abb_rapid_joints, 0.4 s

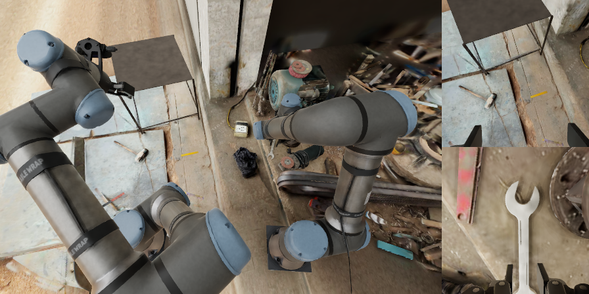R joints -76 -119 -117 -38 93 29, 515 -274 39, -10 3 -100, -25 -97 0, 28. L joints -45 -54 -111 -86 71 41, 373 340 515, 46 -1 -89, 0 -100 1, 87. Camera -121 -10 1073, 50 1 -87, 5 -100 2
T_ROB_R: MoveAbsJ [-75.6,-119.3,-117.3,-38.4,92.8,28.6], vmax, fine, tool0;
T_ROB_R: g_MoveTo 28.4;
T_ROB_L: MoveAbsJ [-45.2,-53.5,-110.8,-85.6,71.1,41.1], vmax, fine, tool0;
T_ROB_L: g_MoveTo 87.0;

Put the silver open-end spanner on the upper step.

T_ROB_R: MoveAbsJ [-75.4,-120.4,-117.6,-37.0,92.8,28.7], vmax, fine, tool0;
